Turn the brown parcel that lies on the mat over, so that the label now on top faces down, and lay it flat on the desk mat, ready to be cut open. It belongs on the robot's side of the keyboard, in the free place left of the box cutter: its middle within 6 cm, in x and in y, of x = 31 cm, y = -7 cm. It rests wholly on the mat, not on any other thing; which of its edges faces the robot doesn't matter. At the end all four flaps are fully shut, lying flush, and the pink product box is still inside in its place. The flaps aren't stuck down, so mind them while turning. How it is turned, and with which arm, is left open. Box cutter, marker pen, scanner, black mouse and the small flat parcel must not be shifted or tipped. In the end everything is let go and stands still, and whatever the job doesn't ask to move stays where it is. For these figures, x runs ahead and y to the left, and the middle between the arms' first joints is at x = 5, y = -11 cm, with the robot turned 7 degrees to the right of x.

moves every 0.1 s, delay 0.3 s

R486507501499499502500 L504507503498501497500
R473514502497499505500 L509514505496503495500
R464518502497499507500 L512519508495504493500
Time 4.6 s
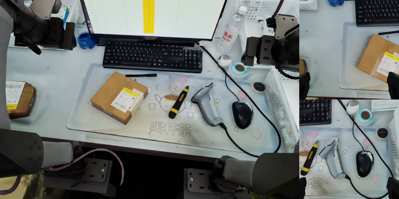C560 R577603340503589546599502488090 L439601354503588547600501492090

R461515503498500507500 L515521510494505491500
R461512504499502507500 L517519512495505490500
R463510505500502507500 L518515512496505490500
R463510505500503507500 L520515512496505489500
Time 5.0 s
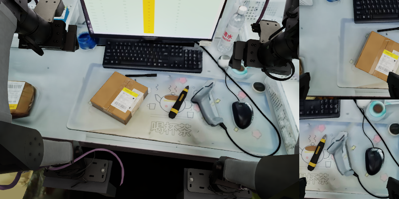C560 R568609340497591541599507492090 L440605354506590543600497491090

R462511505499503508500 L520515512496506489500
R463510505500503508500 L520515511496505489500
R462511506499503508500 L520515511496506489500
R461513506498503508500 L521515511496506489500
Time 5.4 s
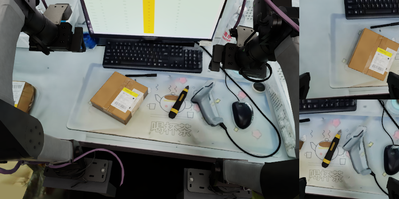C560 R555614341490592537599513493090 L443611357515592536599489488090

R461513507498502508500 L520514510496506489500
R461515507497502509500 L521516510495506489500
R459516508497502510500 L521516510495506489500
R458515507498501510500 L521516509495506489500
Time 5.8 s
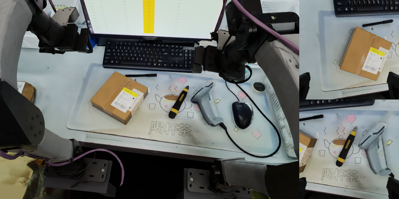C560 R541619341483593534598520494090 L448616360525592529597479485090

R457516507498501510500 L521517509495506489500
R456517507497501510500 L521519509495506488500
R456518507497501510500 L521520508496506488500
R456521507497501510500 L521522508495507488500
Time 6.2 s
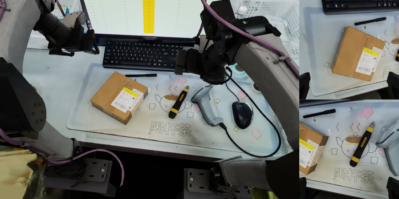C560 R531624342478593530596526493090 L451621362532592522594471484090

R457522506497501511500 L521523508496507489500
R456522507498501511500 L522524509496507489500
R467515507499501509500 L518517506497505491500
R468514506499500508500 L517516506498505491500
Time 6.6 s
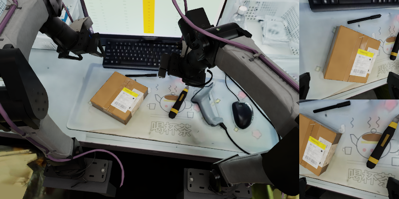C560 R519631343471592526594532493090 L455628365541590515591462483090

R469515506500500508500 L516517505498505491500
R465520505499499508500 L517522505496505490500
R464524504498499509500 L518525505495505490500
R465523505498499509500 L518525505496505490500
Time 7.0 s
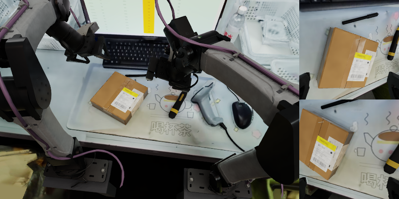C560 R510637345465591524592538491090 L459634367546588510588456481090

R468519505499500508500 L517521504497505491500
R472515504499500508500 L515517503498504491500
R479508503500500506500 L512511502499503493500
R483507503500499505500 L512509500499503493500
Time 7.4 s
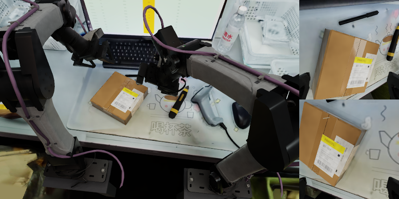C560 R501645345460589521590542491090 L462642368552585504584450481090

R484507502500499505500 L511508500498503494500
R484509501499499504500 L511509500498503494500
R485510499499499504500 L511510499497503494500
R486509499499499503500 L511508499498503494500
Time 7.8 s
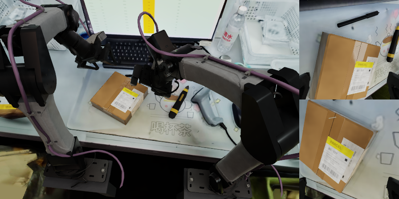C560 R496649347456587521588546490090 L463646370555584503582447480090

R487508499499499503500 L511507498498503494500
R487507499499499503500 L511507498498503494500
R488507499499499503500 L510507497497503494500
R490505499499498503500 L510505497497502495500
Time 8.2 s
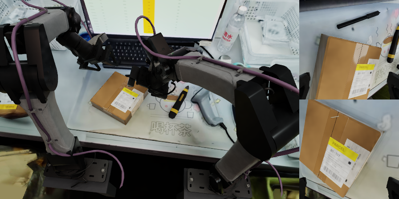C560 R493651347455587520587548490090 L464649371556583501581445480090

R492504498 L509503496498502495500
R494503498 L508501497499502496500
R495502498 L508500496498502496500
R495502498 L508500496498502496500
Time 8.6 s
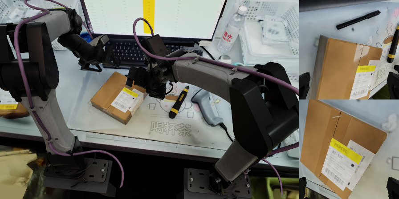C560 R492652347454586520587549490090 L465650371557582500580444480090

R495503498 L507501496498501496500
R496503498 L505501497499501497500
R497502498 L502500498
R498500499 L501500499
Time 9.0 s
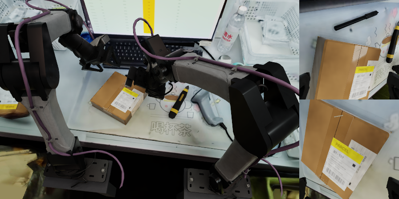C560 R491652347453586519586550490090 L466650371559581500579443479090

hold
hold
hold
R499513502 L502514500
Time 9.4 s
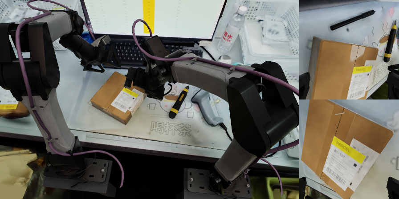C560 R490653347452586518586550491090 L467650370561580499578441479090

R498526504501501500500 L504529500
R496536504 L505539500
R495537505 L505540502
R493528509 L504531506503499501500
R492521511504501501500 L504525508504499501500
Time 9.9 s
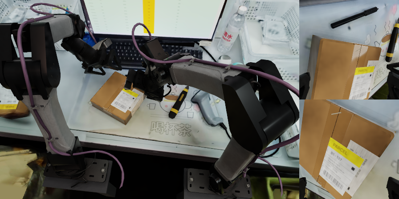C560 R490658346452586518586550491090 L468655369561579496577440479090

R490508512505501503500 L505514507504499500500
R488499511505501505500 L507507504502499499500
R488491511506501508500 L508499501500499496500
R487488510507500510500 L510496498497499493500
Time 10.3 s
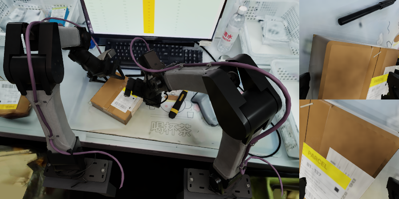C560 R488669347452586517586549490090 L469666367561579495577440479090

R489490508506499509500 L509496498497499493500
R489488509506499508500 L509496498497499494500
R489486510506499507500 L508496498497499494500
R489486510505499507500 L508496498497499494500
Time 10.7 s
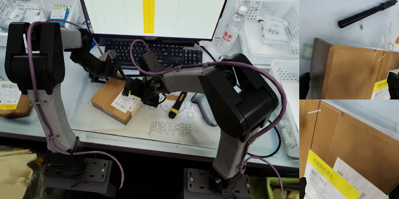C560 R486670348449584519584553491090 L470667368561579496576439478090

R489481509506499506500 L507491497498499494500
R489477508507499506500 L507487496498499494500
R488470507509499505500 L506479495500499493500
R487462505511499504500 L505471493502499492500
R486453503513498502500 L504461491505499490500
R485447503516498501500 L502452488508500490500
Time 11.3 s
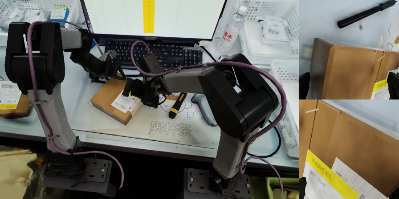C560 R486670348449584520584553491090 L470667368562578496576439478090

R486443504518499500500 L501448486510500490500
R487442506519500499500 L501448485510500490500
R487441507520501498500 L500450483510500489500
R488441508520501497500 L500451482511501489500
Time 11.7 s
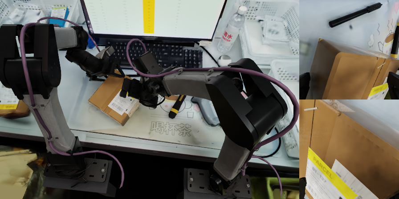C560 R485664345451584522586551495090 L470660367566575500573436476090

R489442508521501497500 L501451481511501488500
R490442508521502497500 L502452480511501488500
R491442508522502497500 L502452480511501488500
R491441508522502498500 L502453480511502488500
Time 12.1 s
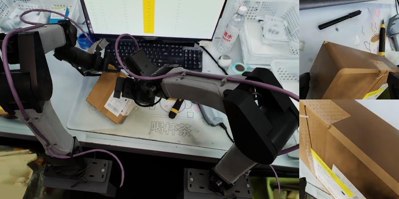C560 R482654341455584530589546503090 L467648365570571510569435468090

R493440511520502499500 L503455482508502489500
R495439513518502501500 L505456484506502491500
R496446516515502503500 L507463487503501493500
R495452515513501504500 L508467489502501494500
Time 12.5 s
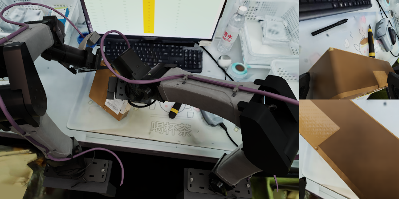C560 R480645338461584538592539509090 L465636362575564518565435460090

R493466514512501505500 L507481490501501494500
R492477513511500506500 L507493490500501494500
R491486513511500506500 L506502491500501495500
R491494513511500506500 L506510491500500495500
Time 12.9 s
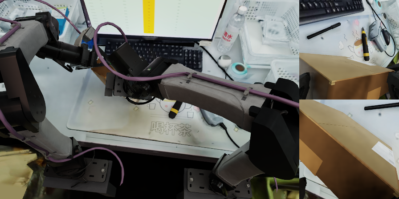C560 R481639339465583543593535510090 L465631360577561519563435457090

R489493513512500507500 L505509493501500495500
R487492513512500507500 L504507494501500495500
R490492507509500505500 L504504491500500496500
R492493503506501503500 L502503489499499498500
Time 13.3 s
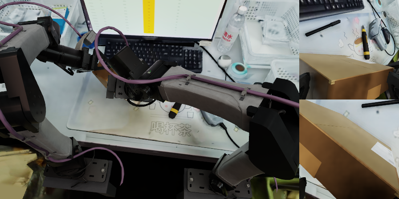C560 R481642340465582545593534510090 L465635360577560520562435456090

R501496499503503499500 L499501492499498500500
R508500497500505495500 L494502495500496502500
R512497495500505496500 L491498498499496502500
R516493494500504496500 L487493501499497502500
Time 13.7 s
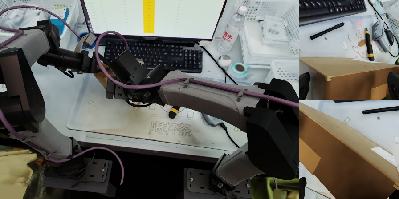C560 R481642340465581548593534510090 L464636360577559522562436455090

R517479497502497494500 L474476502500495507500
R518467498504490493500 L461461504502493512500
R515458499506484492500 L453457499504491519500
R513454500507480491500 L452462490503490525500
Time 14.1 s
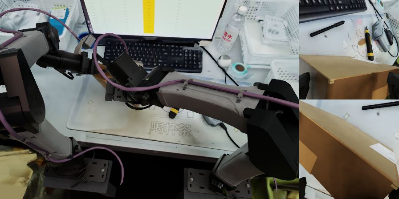C560 R481643338467582547594533509090 L463636359577560522562435457090

R513465500506481491500 L460473481501491525500
R513478499504483491500 L465478481501491524500
R513487499503486491500 L468483483501491523500
R512488500503487492500 L467485486501491522500
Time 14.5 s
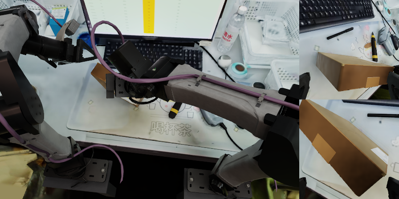C560 R482632338463581545593529525090 L452624361568567530573444461090

R509488503504487493500 L467484488502491522500
R507491506504488494500 L467483488503490522500
R507495507504488494500 L467483487503490522500
R505497507503488493500 L467481487503489522500
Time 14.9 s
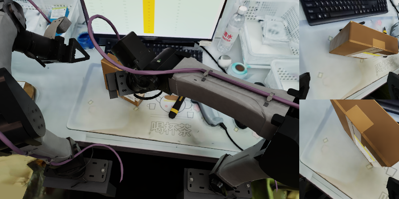C560 R483629337461583540589522540090 L445619356553578534584457466090

R503500510504485492500 L463480486504488524500
R501500513504483492500 L463480485504487525500
R503500512504485493500 L466482485503487523500
R501500513504483492500 L468483486503488522500
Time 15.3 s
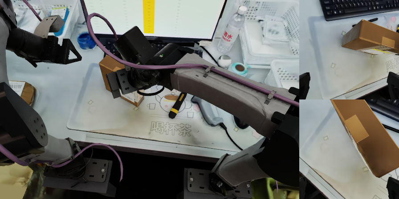C560 R483629339459583538585519550090 L440616353541583537590469469090

R500500513504482492500 L470486488503488521500
R500500512504484493500 L473488490503489518500
R502501509503485493500 L478491492504491515500
R503501507503486493500 L483494494504492512500
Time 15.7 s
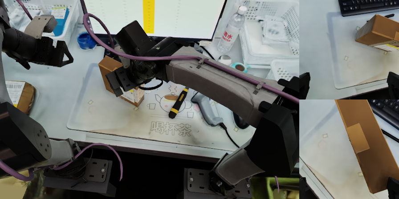C560 R481630342458584534576513563090 L434613349525588541596484475090

R502499508503486494500 L486498496503493510500
R503499507502488494500 L487497498503494509500
R503500506502486493500 L486495501504494509500
R503502506503484492500 L487494502505495508500
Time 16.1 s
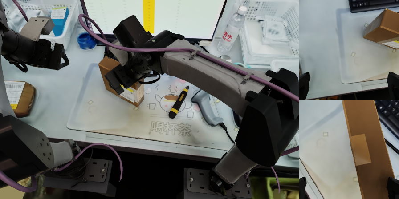C560 R480631345457585530567508574090 L432612346517589542597491479090

R504502505502485493500 L487493502505495508500
R506502503501490494500 L487493502505495508500
R507500501500495496500 L487492502505495508500
R507498500500497497500 L489493501504496507500
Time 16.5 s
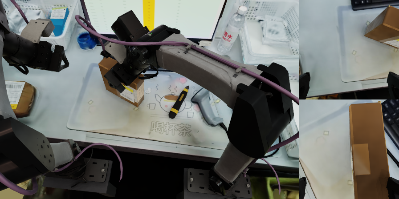C560 R478632347456586526556503583090 L432613346516590541598492480090

R507497501 L492496501502497505500
R507497501 L495499501501498503500
R506498501 L497501501
R504500500
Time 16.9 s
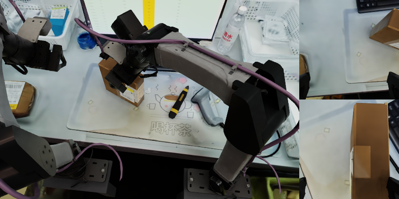C560 R478633347457587524550501587090 L429611346509589545599499483090

R503501500
hold
hold
hold
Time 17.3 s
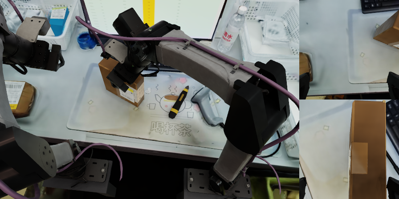C560 R479632348458588523550501587090 L428612346507589546599500484090

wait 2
R504503513500503500500
R508507526500506500500
R507506524500505500500
R499514516
